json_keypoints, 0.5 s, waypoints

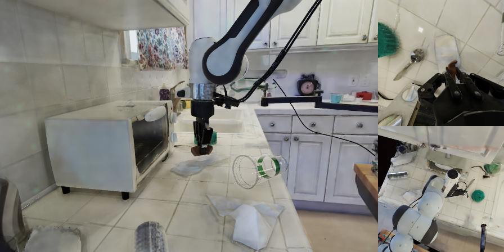R 614 -90 51, 2 1 -100, -55 83 0, 25. Camera 420 588 301, 32 -92 -23, -95 -32 -3
{"arm": {"points": [611.6, -91.6, 171.2, 626.6, -108.9, 51.2, 601.4, -71.1, 51.2]}}

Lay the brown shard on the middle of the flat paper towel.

{"arm": {"points": [618.7, -89.8, 153.6, 623.4, -98.4, 33.6, 612.7, -81.5, 33.6]}}
